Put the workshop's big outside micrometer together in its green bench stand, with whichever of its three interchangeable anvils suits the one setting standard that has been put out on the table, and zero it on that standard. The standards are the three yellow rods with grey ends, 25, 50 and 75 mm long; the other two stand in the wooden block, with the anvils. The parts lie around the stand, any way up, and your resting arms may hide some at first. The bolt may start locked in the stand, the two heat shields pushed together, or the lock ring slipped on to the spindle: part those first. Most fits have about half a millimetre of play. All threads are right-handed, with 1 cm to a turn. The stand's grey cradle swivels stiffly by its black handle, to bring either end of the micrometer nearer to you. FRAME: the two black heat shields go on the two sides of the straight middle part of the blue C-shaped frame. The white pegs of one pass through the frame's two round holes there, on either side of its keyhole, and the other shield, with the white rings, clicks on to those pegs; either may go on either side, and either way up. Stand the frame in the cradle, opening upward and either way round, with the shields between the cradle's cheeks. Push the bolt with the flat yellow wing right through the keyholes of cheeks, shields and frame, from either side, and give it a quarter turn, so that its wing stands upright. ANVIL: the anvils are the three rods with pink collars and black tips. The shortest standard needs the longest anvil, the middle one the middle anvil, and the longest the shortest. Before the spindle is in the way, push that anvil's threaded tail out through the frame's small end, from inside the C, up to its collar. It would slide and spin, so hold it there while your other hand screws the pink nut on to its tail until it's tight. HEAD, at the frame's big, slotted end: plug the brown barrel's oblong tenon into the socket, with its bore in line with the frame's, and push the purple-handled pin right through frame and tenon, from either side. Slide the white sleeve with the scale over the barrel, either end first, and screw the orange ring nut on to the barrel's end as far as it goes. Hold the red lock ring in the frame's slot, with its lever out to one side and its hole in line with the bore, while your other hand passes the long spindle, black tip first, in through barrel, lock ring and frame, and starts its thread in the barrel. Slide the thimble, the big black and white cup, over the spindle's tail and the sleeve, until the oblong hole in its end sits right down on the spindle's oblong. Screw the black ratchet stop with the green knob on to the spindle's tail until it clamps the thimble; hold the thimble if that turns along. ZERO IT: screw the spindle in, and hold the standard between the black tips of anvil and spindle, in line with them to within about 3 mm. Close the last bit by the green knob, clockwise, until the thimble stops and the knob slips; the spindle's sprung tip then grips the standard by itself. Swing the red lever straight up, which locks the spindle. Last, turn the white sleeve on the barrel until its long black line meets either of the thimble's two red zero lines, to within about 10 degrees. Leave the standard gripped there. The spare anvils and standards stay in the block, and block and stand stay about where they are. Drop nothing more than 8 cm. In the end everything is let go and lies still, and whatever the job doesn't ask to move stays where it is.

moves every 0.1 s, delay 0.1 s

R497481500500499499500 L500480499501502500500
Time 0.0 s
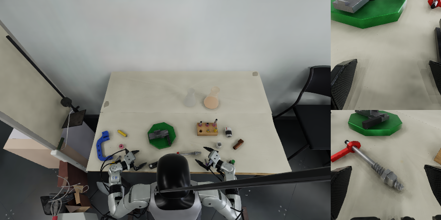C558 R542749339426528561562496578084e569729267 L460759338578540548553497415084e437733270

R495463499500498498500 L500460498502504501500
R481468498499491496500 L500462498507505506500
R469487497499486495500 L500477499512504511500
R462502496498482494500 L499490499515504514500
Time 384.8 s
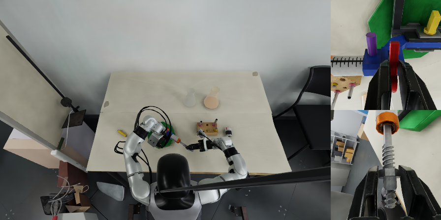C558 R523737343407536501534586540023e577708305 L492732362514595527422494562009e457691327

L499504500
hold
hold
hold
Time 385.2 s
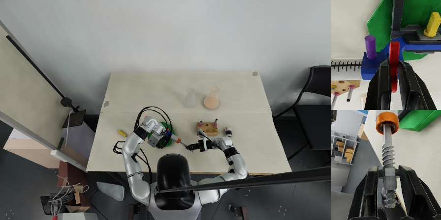C558 R523737343407536501534586540023e577708305 L492734362513595527422493562009e456690327

hold
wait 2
L500504500
L500507500
L499508500500499499491
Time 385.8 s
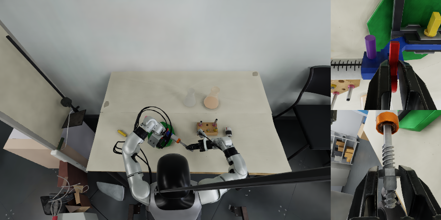C558 R523737343407536501534586540023e577708305 L492734362513595527421494562009e456690327

L499508500
L500509500e496497498
L500510500e497495498
L499508500
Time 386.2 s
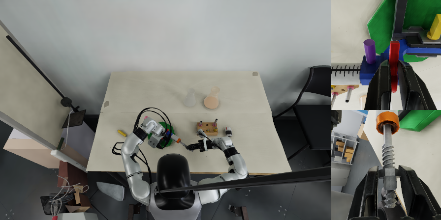C558 R523737343407536502534586539023e577708305 L492736362515595527421495561009e455691326

L499507499
L498504499
L498503499
L498503499
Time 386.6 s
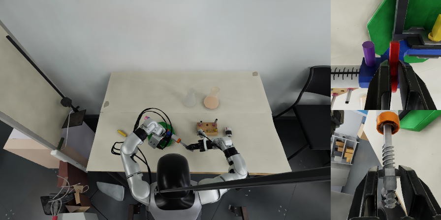C558 R523737343407536502534585539023e577708305 L493737362515595528421495561009e455690326

L498503499
L498503499
L499503499
L499502499
L499502499
hold
L499503499
L498504499
L498503499
L499502499
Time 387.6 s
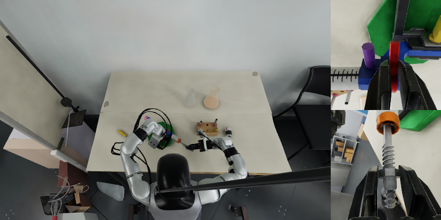C558 R523737343407536502534585539023e577708305 L492738362515595528421495561009e454690326

L499502499
hold
hold
hold
hold
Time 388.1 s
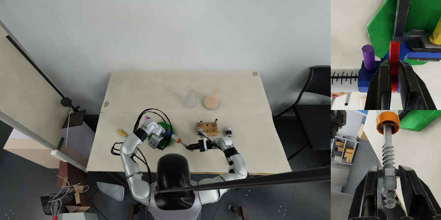C558 R523737343407536502534586539023e577708306 L492738362515595527421495561009e454690326

hold
R497500502 L499499500
R495499505 L499499499
R496499505
R496499505
R495499506500500499490
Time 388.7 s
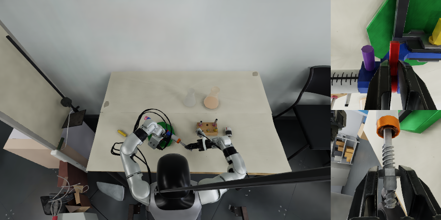C558 R521737344407536501533586540023e576709307 L492739362515595527421495561009e454690326

R495499506 Le499492498
R496499506 Le499491498
R496499506499500499490
R496498506
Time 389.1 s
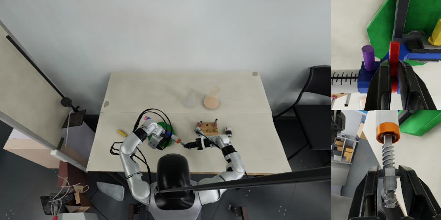C558 R519737346407537501534585539023e575709308 L492739362515595527421495561009e454689326

R498499504
R499499502
hold
hold
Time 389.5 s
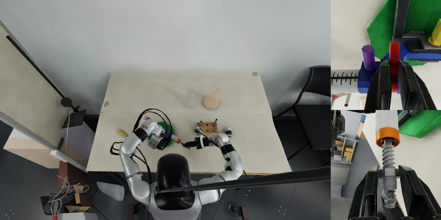C558 R519737346407537500534585539023e574709310 L492739362515595527421495561009e454689326

hold
hold
hold
hold
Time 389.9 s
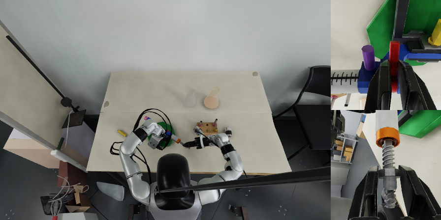C558 R519737346407538500535585539023e574709310 L492739362515595527421495561009e454688325

hold
R497500502
R495499504501500500490
R495499504
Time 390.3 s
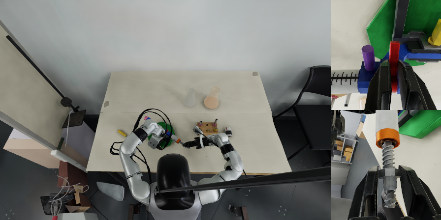C558 R518736347407538500535585539023e573709310 L492739362515595527421495561009e454688325

R495499503501500499490
R494499504502501499490
R494500503
R496500503
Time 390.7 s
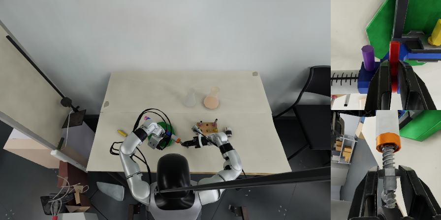C558 R517736348408539500536585539023e573709311 L492738362515595527421495561009e454688325

R496500502
R496500502
R496500503
R496499503
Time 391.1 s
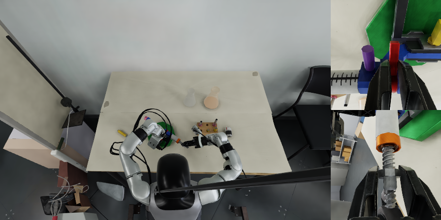C558 R517736348408539501536585539023e573709311 L492738362515595527421495561009e454688325

R496500502
R496500502
R496500503
R496499503
R497500503
R496500502
R497500503
R497500503
R498500501
R500499499502501499490
R499499499
R499499500
R498500502505500497490
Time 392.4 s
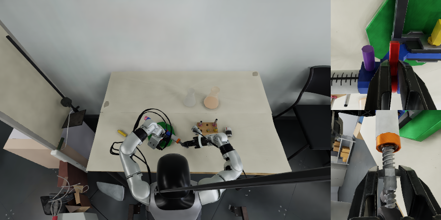C558 R516736347408540502537584540023e573709310 L492738362514595527421495561009e454688325

R498500503509500494490
R498500502512500491490
R498501502512500491490
R498500502505500498490e498506499
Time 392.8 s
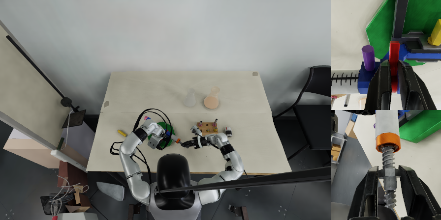C558 R517736347412546505543577547023e574709310 L492738362514595527421494561009e454688325

R498499502497500505490e495509503
R498498502491500510490
R498498502488500512490
R498498502487500513490
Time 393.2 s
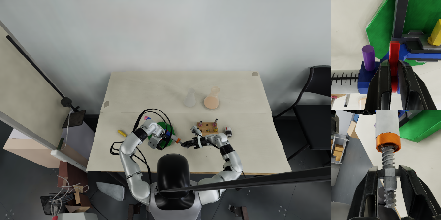C558 R516736347409542502539582542023e573711310 L492738362514595527421494561009e454688325

R497499501487500513490
R498500502496500506490
R498501503504500498490
R498500503510500493490
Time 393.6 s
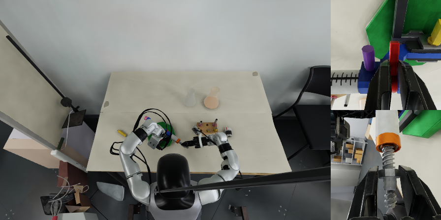C558 R516736347405532498530591530023e571712312 L492738362514595527421494561009e454688325

R497500504512500491490
R496499504509500495490
R495499504506500498490
R496499504503500500490
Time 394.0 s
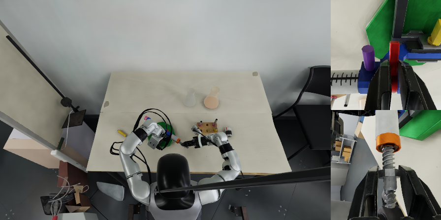C558 R516736347408540500537585538023e572711311 L492738362514595527421494561009e454688325

R496499504503501500490
R496499504503501500490
R496499504503500501490
R496499504503500501490
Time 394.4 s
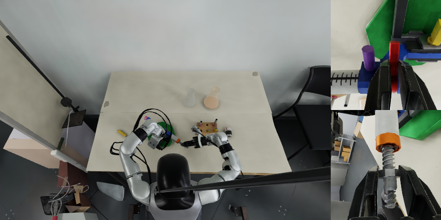C558 R516736347408540500537585538023e572711311 L492738362514595527421494561009e454688325

R496500504503500500490
R496500504503500500490
R496499504503501500490
R496499504503500500490
R496499504503500501490
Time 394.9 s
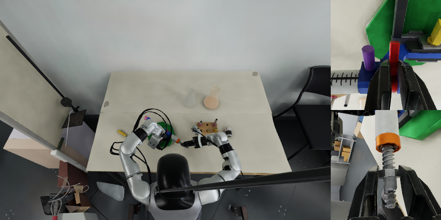C558 R516736347408540500537585538023e572711311 L492738362514595527421494561009e454688325

R496499504503500501490
R496499504504500501490
R496499504503500501490
R499500502506500498490
R501500500509500495490
R501500499512500493490 L500500500500500500514
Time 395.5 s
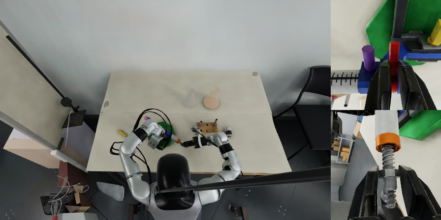C558 R516737347409542501538583540023e572711311 L492738362514595528421494561009e454688325

R501499499511500493490 L500500500500500500514
R500499499504500499490 L500500500500500500510
R498498499497500504490
R497498501491500509490
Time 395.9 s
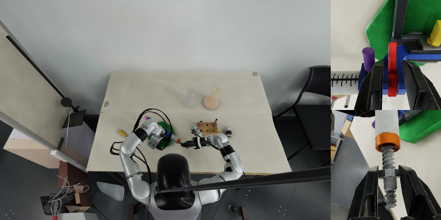C558 R517737347412546506543576548023e574711309 L491739362514595527421494561021e454688325

R497498500487500512490 Le501493499
R498499501485500514490 Le501493499
R498499501486500514490
R498499501488499511490
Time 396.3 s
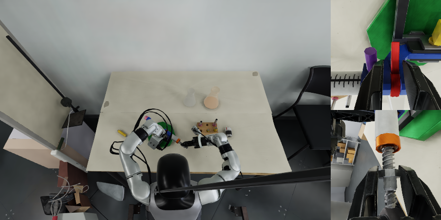C558 R516737347406534500532589533023e572712311 L492739361514595527421494562021e454687325

R498499501491499509490
R498500502500500501490
R497500503508500494490
R497500503512500491490
